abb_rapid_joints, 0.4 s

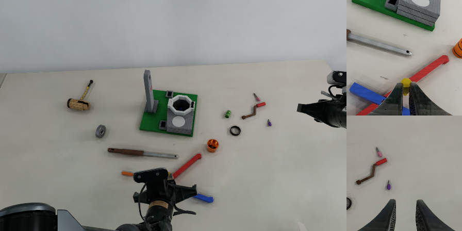R joints -12 72 -48 0 30 0, 332 -378 223, 66 -14 -74, -22 -97 -1, 23. L joints -72 106 -36 -87 -43 13, 218 27 75, 76 -17 -63, -1 -97 25, 9. Camera -2 27 714, 56 -3 -83, -5 -100 0
T_ROB_R: MoveAbsJ [-12.0,72.0,-47.8,-0.2,29.9,0.4], vmax, fine, tool0;
T_ROB_R: g_MoveTo 23.1;
T_ROB_L: MoveAbsJ [-71.7,105.8,-36.4,-87.2,-43.3,13.0], vmax, fine, tool0;
T_ROB_L: g_MoveTo 8.8;

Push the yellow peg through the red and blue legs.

T_ROB_R: g_MoveTo 23.6;
T_ROB_L: MoveAbsJ [-78.0,112.8,-34.0,-85.8,-55.0,16.0], vmax, fine, tool0;
T_ROB_L: g_MoveTo 0.0;
